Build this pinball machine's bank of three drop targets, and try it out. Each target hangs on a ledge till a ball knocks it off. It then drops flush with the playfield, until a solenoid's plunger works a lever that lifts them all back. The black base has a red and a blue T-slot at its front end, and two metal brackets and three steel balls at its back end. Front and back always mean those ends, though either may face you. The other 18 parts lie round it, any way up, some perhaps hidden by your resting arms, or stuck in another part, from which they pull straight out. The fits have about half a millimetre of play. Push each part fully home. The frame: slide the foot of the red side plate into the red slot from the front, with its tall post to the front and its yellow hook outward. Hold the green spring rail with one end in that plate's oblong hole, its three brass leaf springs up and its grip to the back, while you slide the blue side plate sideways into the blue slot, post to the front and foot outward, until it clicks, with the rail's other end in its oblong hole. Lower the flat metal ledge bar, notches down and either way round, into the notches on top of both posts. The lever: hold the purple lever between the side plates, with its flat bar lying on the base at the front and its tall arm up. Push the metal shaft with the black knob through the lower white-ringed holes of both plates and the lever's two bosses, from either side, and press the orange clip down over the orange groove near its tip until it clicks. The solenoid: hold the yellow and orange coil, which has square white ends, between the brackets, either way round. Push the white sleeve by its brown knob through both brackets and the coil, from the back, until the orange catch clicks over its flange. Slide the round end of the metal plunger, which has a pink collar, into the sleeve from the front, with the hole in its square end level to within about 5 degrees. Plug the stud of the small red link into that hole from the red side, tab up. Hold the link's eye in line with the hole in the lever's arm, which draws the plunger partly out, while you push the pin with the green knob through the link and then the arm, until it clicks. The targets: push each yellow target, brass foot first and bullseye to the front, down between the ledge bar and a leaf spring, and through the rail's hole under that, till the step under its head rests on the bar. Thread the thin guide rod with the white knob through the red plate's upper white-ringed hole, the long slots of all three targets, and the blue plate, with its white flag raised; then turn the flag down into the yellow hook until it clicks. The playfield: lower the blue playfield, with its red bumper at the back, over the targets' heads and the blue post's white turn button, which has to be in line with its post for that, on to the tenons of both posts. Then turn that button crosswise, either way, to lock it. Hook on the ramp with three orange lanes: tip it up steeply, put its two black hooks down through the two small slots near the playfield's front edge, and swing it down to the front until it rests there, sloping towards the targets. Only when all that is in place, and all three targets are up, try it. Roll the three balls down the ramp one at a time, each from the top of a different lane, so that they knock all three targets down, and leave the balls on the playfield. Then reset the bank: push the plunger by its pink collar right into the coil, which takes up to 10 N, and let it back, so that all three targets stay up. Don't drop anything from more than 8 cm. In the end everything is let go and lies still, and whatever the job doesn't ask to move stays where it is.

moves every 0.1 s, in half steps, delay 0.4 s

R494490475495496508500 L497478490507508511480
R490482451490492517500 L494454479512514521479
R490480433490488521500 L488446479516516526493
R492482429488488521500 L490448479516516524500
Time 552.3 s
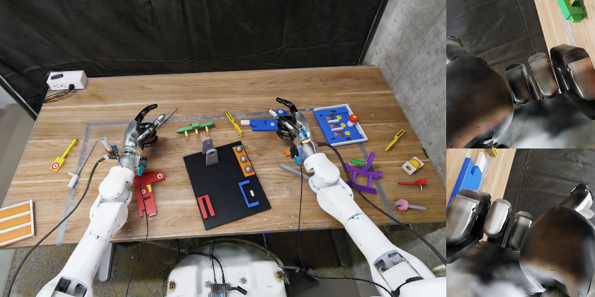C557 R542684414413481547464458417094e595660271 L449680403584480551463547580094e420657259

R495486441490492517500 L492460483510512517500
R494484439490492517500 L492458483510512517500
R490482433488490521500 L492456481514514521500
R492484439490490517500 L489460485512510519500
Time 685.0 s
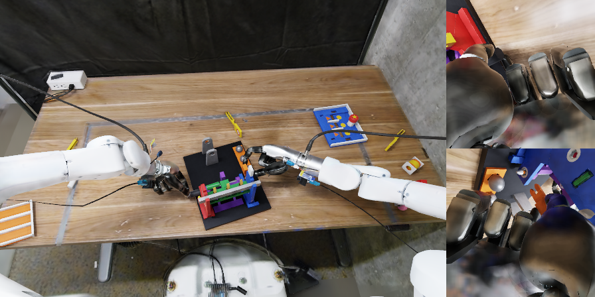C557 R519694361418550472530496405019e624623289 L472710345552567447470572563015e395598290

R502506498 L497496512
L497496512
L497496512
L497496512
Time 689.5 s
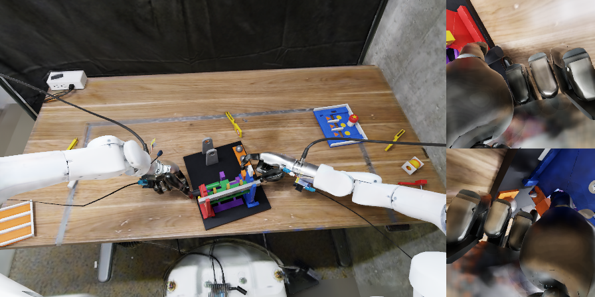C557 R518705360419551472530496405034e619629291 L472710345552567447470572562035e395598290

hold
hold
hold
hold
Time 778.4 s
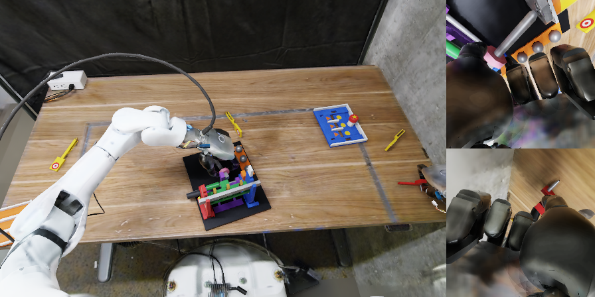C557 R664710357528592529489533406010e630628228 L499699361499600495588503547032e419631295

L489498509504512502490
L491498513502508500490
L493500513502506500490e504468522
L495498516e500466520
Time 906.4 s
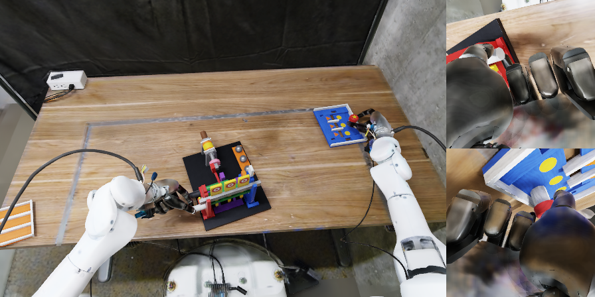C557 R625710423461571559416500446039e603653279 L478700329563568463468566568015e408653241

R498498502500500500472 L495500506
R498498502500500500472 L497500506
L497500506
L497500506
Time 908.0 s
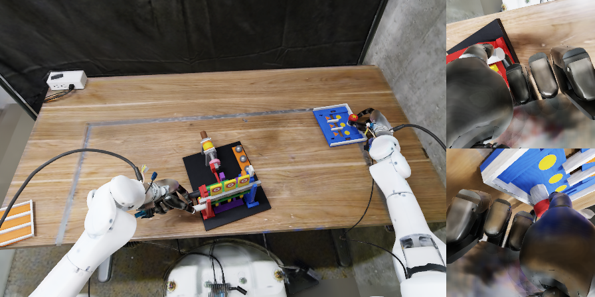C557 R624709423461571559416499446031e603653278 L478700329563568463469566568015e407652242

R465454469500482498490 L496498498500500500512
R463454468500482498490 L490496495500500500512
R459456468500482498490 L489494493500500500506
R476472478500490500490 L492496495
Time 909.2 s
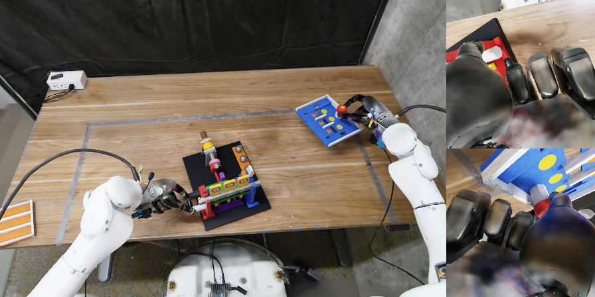C557 R600681410444571543438499421031e615649263 L476700329563568463468566568039e406651241

R460462474502482500490e523478488 L465460533503504506500e469466535
R438450458500474498490 L450438546505508511500e453446552
R434446458500472496490 L438432559511506515500
R447458465500476498490 L449442550509506513500
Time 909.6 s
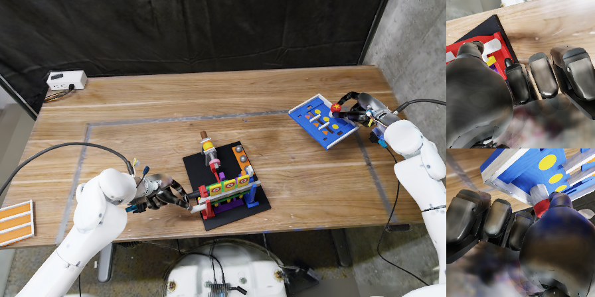C557 R592675406440570537447499415031e618647261 L472695332563569463468566568039e403648245

R451464469500478500490 L458448542509506511500
R470476481500488500490 L471466529507504507500e472456522
R468476479502486500490 L471466527505504507500e470448521
R456474472500480500490 L459460534505506513500
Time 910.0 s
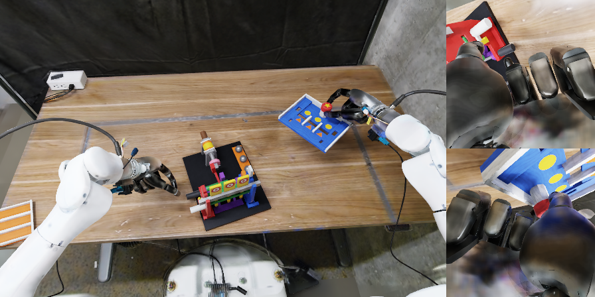C557 R579666398434571525463499407031e621644259 L463684340556574462468561572039e397640252

R447468467500478500490 L454448542509506513500
R468476481502488498490 L471466529505504507500
R466478481502486498490 L489486513e487470507
R452478472500480500490 L498498502e488474503
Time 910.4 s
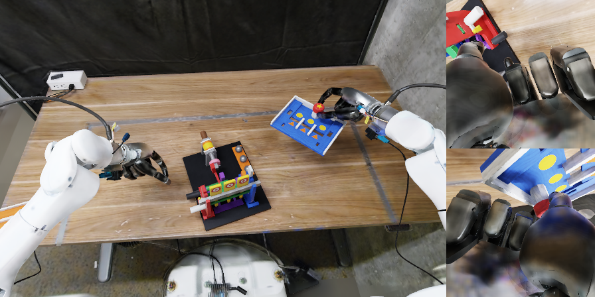C557 R570661392431571516475498403031e623642259 L457676346550578463467557576039e392632256

R441472466500476500490 L494500503
R462482480502484500490
R462486480502484500490
R450488471500480500490
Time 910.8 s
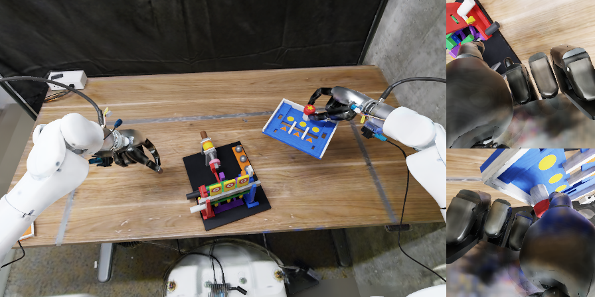C557 R560656386430571507489499401031e624640260 L454672349547580464467554577039e390627259

R439482464500476500490 Le492482499
R460486478500484500490 Le490480499
R460490478500484500490 L494500501
R448492471500480500490
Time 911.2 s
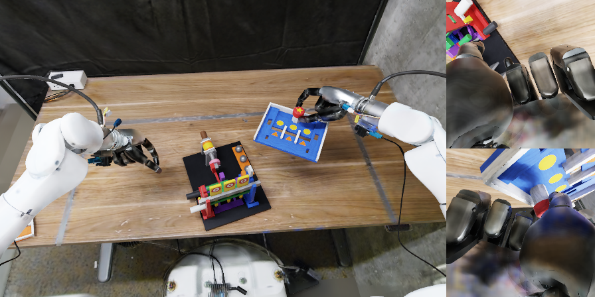C557 R550653380429571498503499400031e624639263 L454672349547580464468554577039e389625259

R437490464500474500490
R460492478500484500490
R462496480500484500490
R448498471500480500490
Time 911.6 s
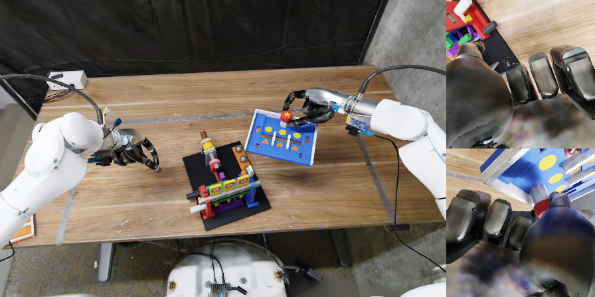C557 R542652376430571490514499401031e624639266 L453672349547581464467554578039e389624260

R435498464500474500490
R458496478500484500490
R458496478500484502490
R446500471500480502490
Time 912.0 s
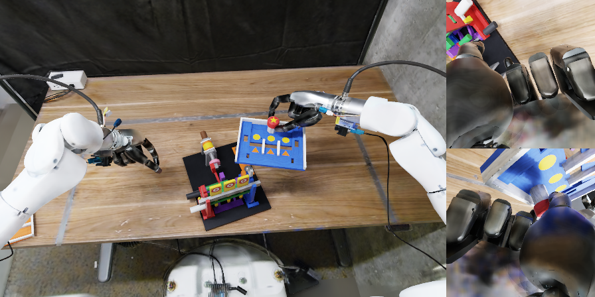C557 R532651370433571480528499404031e623638270 L453672349547581464467554577039e389624259

R435502464500474502490e485500535
R458500478500484500490e492496525
R460502478500484500490
R448504471500480500490
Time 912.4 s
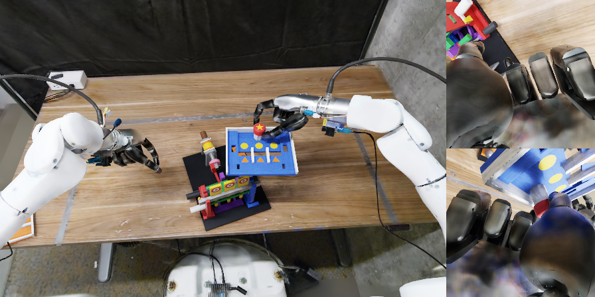C557 R522651364436571471541499409031e621639275 L453672349547581464467554577039e389623259

R437506466500476502490
R458502480500484502490
R467504485500488502490
R469508485500488500490
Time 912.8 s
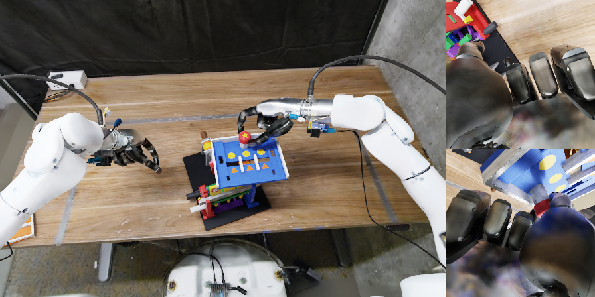C557 R512652358441571462553499415031e617639281 L453672349547581464467554577039e389623259

R467510483500486500490
R473508487500490500490
R483504492
R492508495 Le496490500
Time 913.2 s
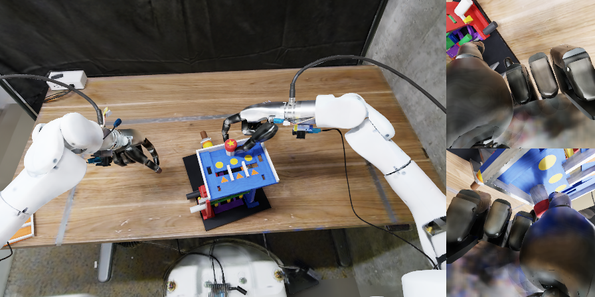C557 R504654353446571455563499423031e613641286 L453672349547581464467554577039e389623259

R498514498 Le496490500
R498516498
R498518498
R498516498
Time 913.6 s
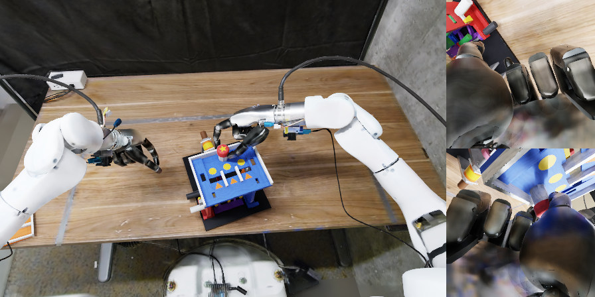C557 R501655352447571454566499425031e611642287 L454672349547580464468554577039e388623259

R498518498
R498512498
R500506498
hold
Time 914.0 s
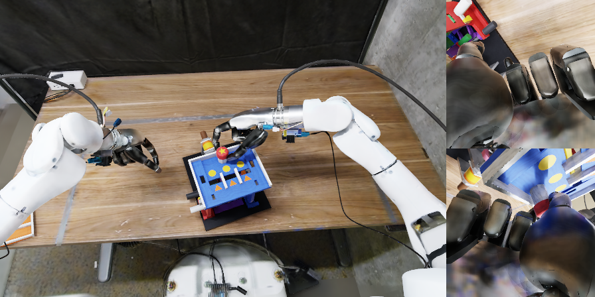C557 R501658352447571454566499425031e610643287 L453672349547581464467554578039e388622259

hold
hold
R502504502498498504490
R502508504497498506490
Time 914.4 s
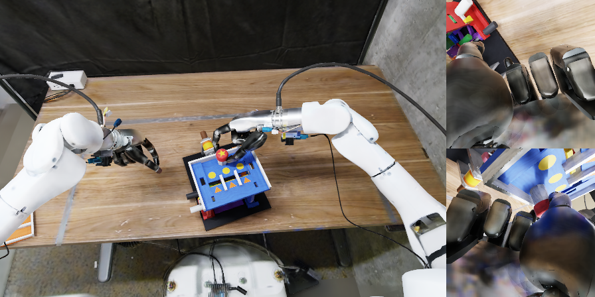C557 R501659351447571454566499425031e610643286 L453672349547581464467554577040e388622259

R500510504
R500508500
R500510498
R500512500
R498512500
R498512498
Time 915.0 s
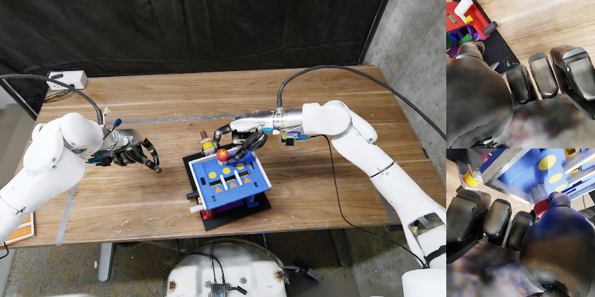C557 R501661352446570452566500425031e609644286 L453672349547581464467554577040e388622259

R500514498
R500516500
R500512500
R500512500
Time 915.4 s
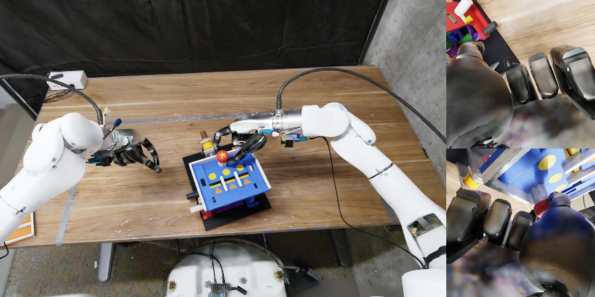C557 R501663352446570452566500425030e609644286 L453672349547581464467554577040e388622259

R500514500
R498512498
R498512498
R500514500
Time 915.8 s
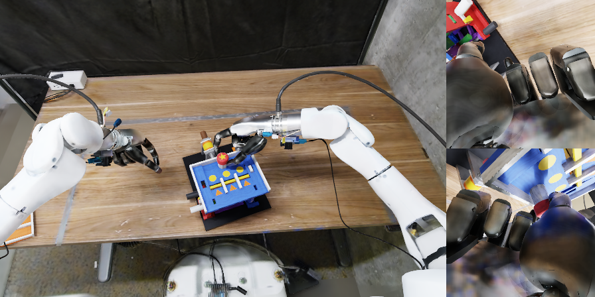C557 R501665352446570452566500425030e609645286 L453672349547581464467554577040e388622259

R500512500
R498510500
R498510500
R500512500
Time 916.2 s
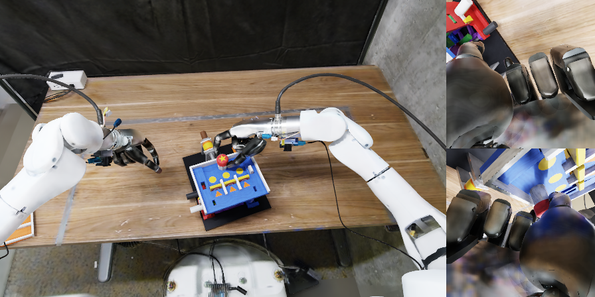C557 R501667352446570452566500425030e608645285 L453672349547581464467554577040e388622259

R500512500
R500512500
R498512498
R500514500
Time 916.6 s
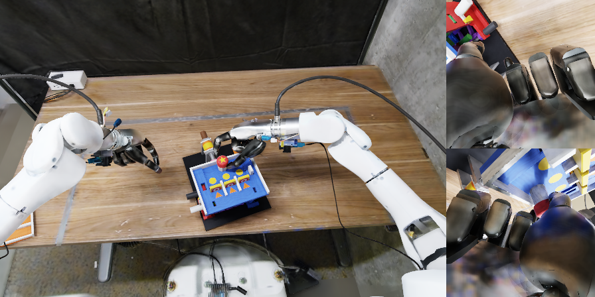C557 R501669352446570452566500425030e608646285 L453672349547581464467554577040e388622259

R500516500
R500510500
R500506500
R502504500
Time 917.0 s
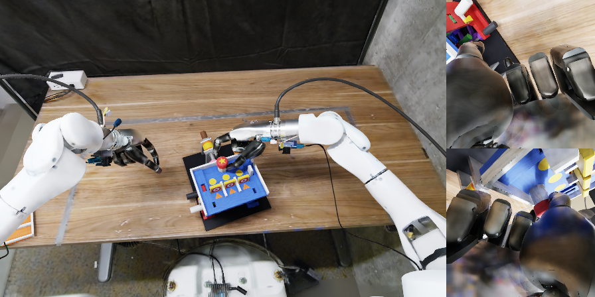C557 R501671352446569452567501425030e608646285 L453672349547581464467554577040e388622259

R502504500
R502504500
R500504500
R500504500
R502504500
R500500500
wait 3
R500502500500500500514
R498502498500500500507
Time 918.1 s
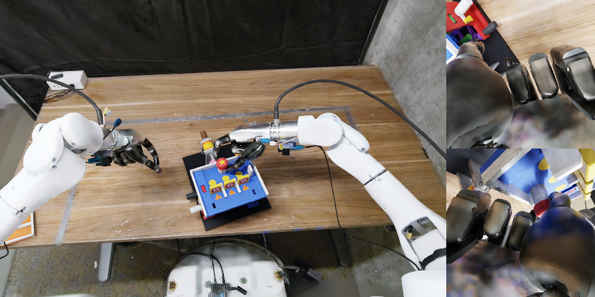C557 R500671352446569452566500425030e608646285 L453672349547581464467554577040e388622259

R498502498500500500516
R498498498500500502512
R498498498500500502506
hold
hold
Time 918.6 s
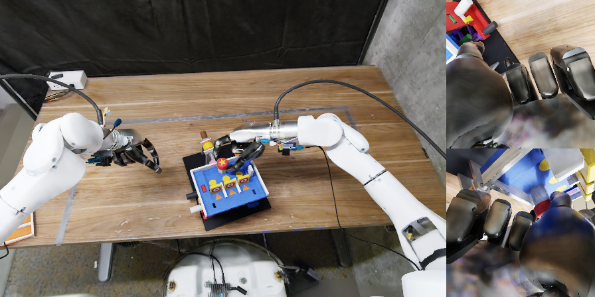C557 R501672352446570452566500425039e608646285 L453672349547581464467554577040e388622259

hold
R504498502500500500511
R512500505500500500511
R510500505500500500505
R508500505
R504500502
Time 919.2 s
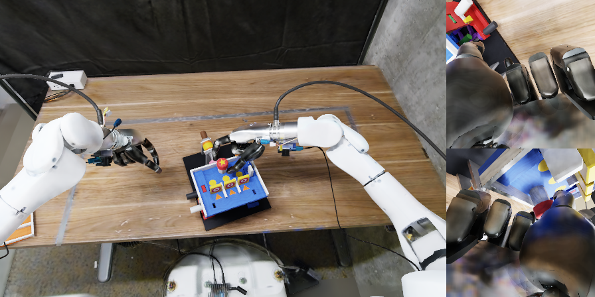C557 R501672352446569452566500425051e608647285 L453672349547581464467554577040e388622259

R504500504
R504500504
hold
hold
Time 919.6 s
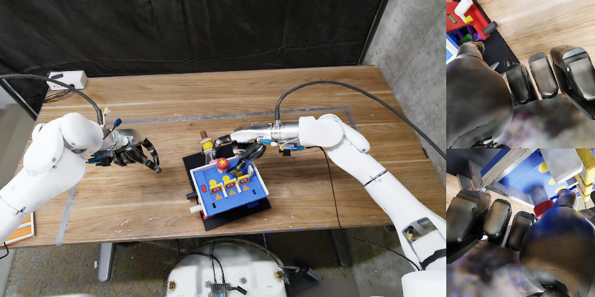C557 R501672352446569452566500425053e608646285 L453672349547581464467554577040e388622259

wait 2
R515482511 L474508496501502508527
R528464525 L451514489503504514527
R532458527504502496500 L435518486502504518512
R528460519509504491500 L429518485502504520500
R523464510507506489500 L431518486502504520500
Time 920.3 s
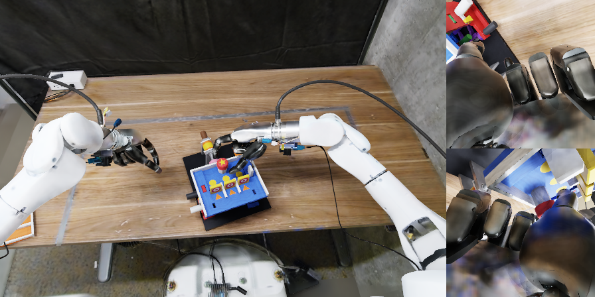C557 R502671352446569451567500425053e608645285 L452672349545582464467553578054e387621258

R518470502509508485484 L429520485500504520500e492486473
R515476493512508483484 L429520485500504520500e497494472
R513478487512508481495 L431522484500504518500
R509488491507506487500 L455514488501502512500
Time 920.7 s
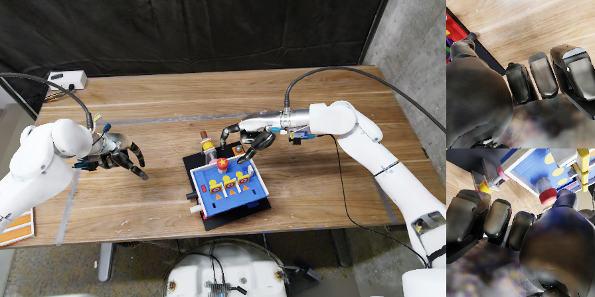C557 R508663357448573455565499424053e612642286 L439676346533588464463547580065e384615253

R507490491509504487500 L451514487501502514500
R511492489510508483500 L439516486500504518500e500508474
R511486487512508481500 L427520483500504520500e503518470
R507492491509504489500 L461516486499502508500
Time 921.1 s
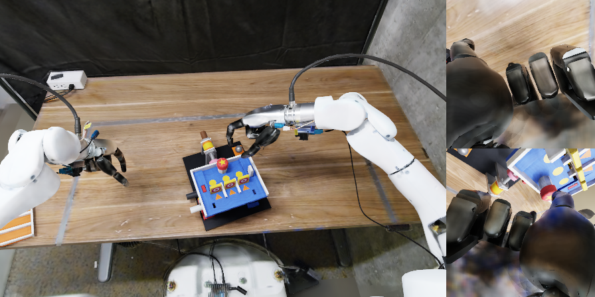C557 R511658356455582464560498420039e617637284 L425679344519591464459540582065e383612247

R507494491509504489500 L457516486499502512500
R511498491510508483500 L439516486500504518500e502516474
R509494487512510481500 L429520483500504520500e507528467
R505494490507506489500 L459518486499502508500
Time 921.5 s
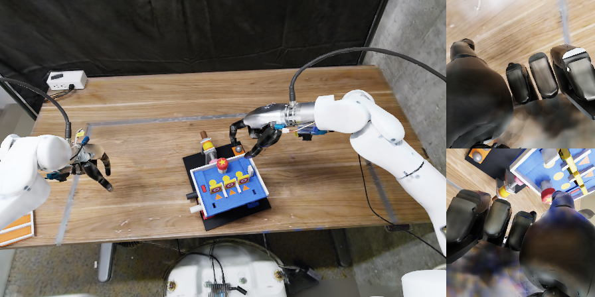C557 R513656354462588471556497417039e620635283 L415682341509593464457536583065e383613243

R503500488507504489500 L457516486501502510500
R509504491510508483500 L439516486503504516500
R507504485512508481500 L431522482500504518500e509526469
R503502488507504489500 L455516486499502512500e510532479
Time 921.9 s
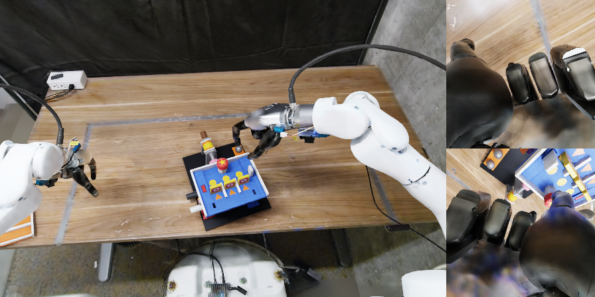C557 R515656353471594480550497414039e622632283 L403685339495594466456529585065e384615238

R503506486507504489500 L461518484499500510500
R509510491510508483500 L441516487503502516500
R507510485510506481500 L429522481500504518500
R501506488507502489500 L455518484499502512500
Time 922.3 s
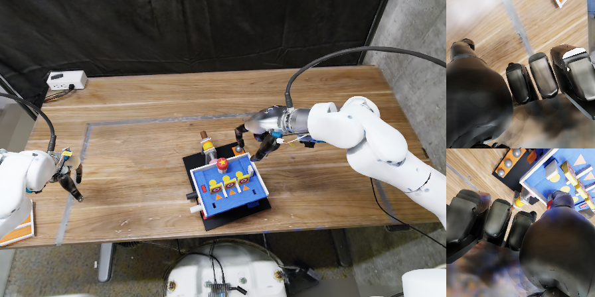C557 R517656351479597487546497411039e622630284 L393688337485593467456524586065e384617234

R501508488507504489500 L455516484499502512500e510522481
R509514489509508485500e498484520 L441518485501504516500e510526475
R504514482512506483500e494484526 L432524480501502516500
R503510488507504487500 L455516486501502510500
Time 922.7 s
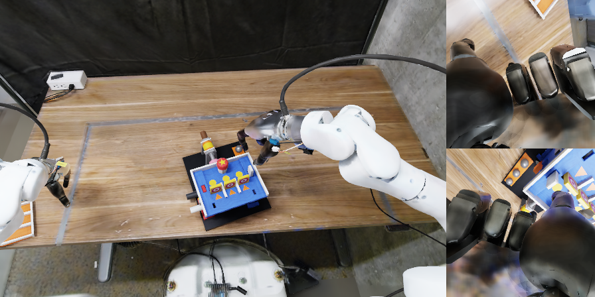C557 R519658350491599495540499409039e622628286 L381691335472591469456517588065e385619229

R495504489 L455516484499502512500
R494500495 L439518484500504518500
R496500498e508482505 L430522479500502518500
R496500498e507478507 L455518482499500510500
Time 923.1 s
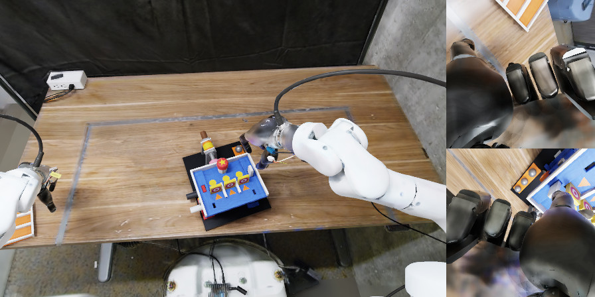C557 R521660348501600501536500407039e622627289 L371694333463588470457512589065e386621226

L453518484499502512500
L445516487501504516500e507510485
L446520481499502514500e507512485
L457520484499502510500
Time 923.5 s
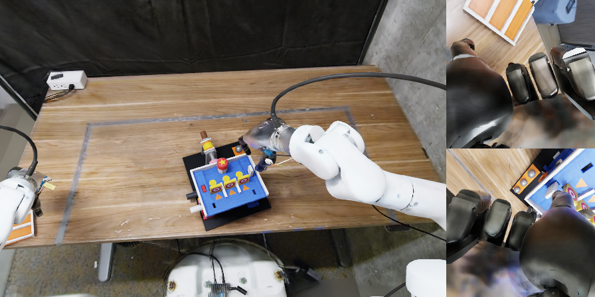C557 R521660348501600501536501407039e621626290 L360696331453584472458507590065e387621223

Re508480505 L475514488
Re510478505 L483516486
L481518490500500502500
L479518488
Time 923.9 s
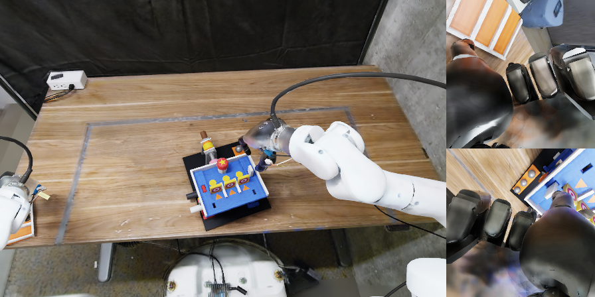C557 R520660347501600501536501407039e622624291 L350699329443578475460501592065e387622221

L485518489
L487516491500500502500
L487514491
Re506484503 L489514491
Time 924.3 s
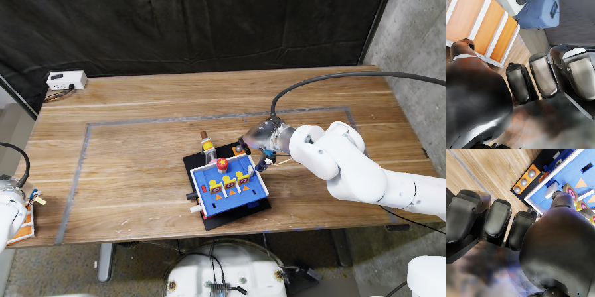C557 R520660348501600501536501407039e622622291 L347701328442578475461500592065e388622220

Re506484503 L487514491
L491510493
L497506494
L498502498
